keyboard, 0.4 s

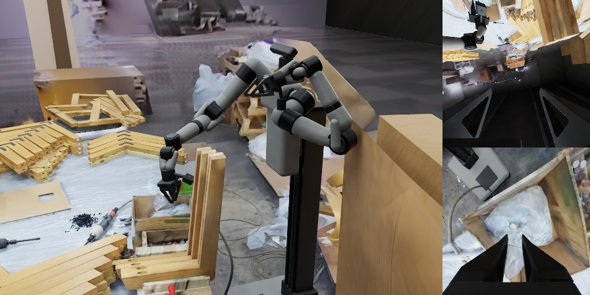R -196 862 1745, 13 99 -5, -34 0 -94, 25. L 104 407 1677, -88 38 -28, 21 -22 -95, 89. Camera 1006, 0 34 94, 100 0 0

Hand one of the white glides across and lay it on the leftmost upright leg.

R> a3 f26 w4 k2 e1
